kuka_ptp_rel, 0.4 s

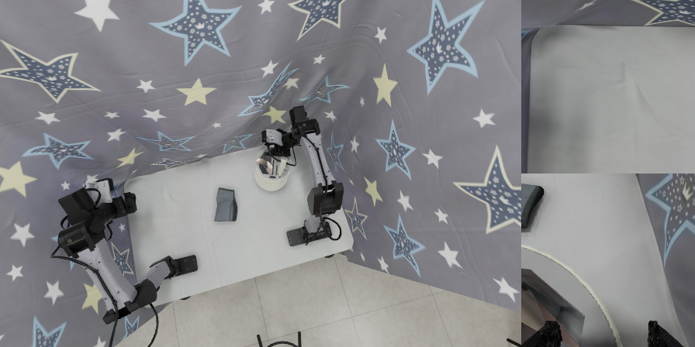R joints -2 107 100 -77 -45 -78, 373 -204 205, 10 70 -70, 98 -19 -5, 43. L joints 12 76 100 -83 7 10, 277 353 314, 50 -1 -87, 0 -100 1, 94. Camera 46 -91 1163, 24 -6 -97, -24 -97 0

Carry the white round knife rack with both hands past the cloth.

R: PTP_REL {A1 -0.04, A2 0.32, A3 0.52, A4 -0.62, A5 0.05, A6 -0.24}
R: GRIP(42.6)
